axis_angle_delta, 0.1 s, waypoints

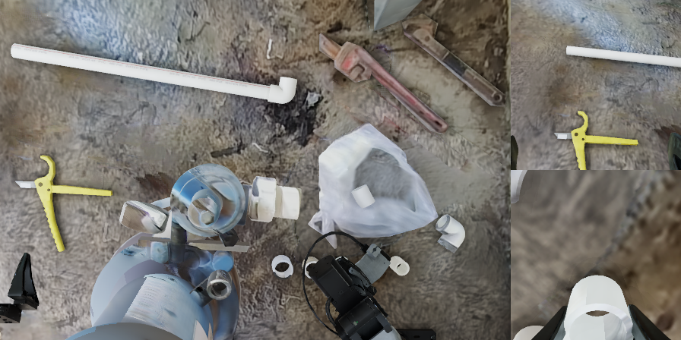R 182 -108 35, 10 -10 -99, -64 -77 1, 37. L 273 511 306, 84 0 -55, 1 -100 2, 98. Camera 497 129 1060, -10 -4 -99, 2 -100 4

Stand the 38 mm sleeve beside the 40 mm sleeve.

right position: -0.3 -0.1 -0.5; rotation: -0.15 0.99 -0.01 1.4; gripper: 3.2
left position: 0.0 0.0 0.0; rotation: 0.38 -0.82 0.43 0.1
